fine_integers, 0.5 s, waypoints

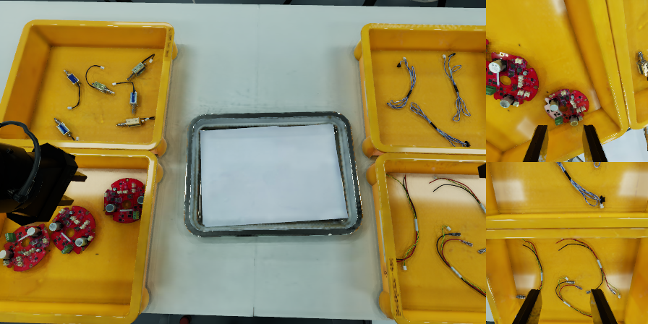R 251 -397 151, 5 3 -100, -1 -100 -3, 48. L 215 309 118, 11 -12 -99, 90 -40 15, 34. Camera 125 11 589, 29 1 -96, 2 -100 -1
25070,-39732,15066,-31148,114,-761,4800,21458,30880,11761,25052,16190,439,3403

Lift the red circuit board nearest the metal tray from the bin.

25070,-39732,15066,-31148,114,-761,4800,19666,28281,7909,18296,22452,-436,3352
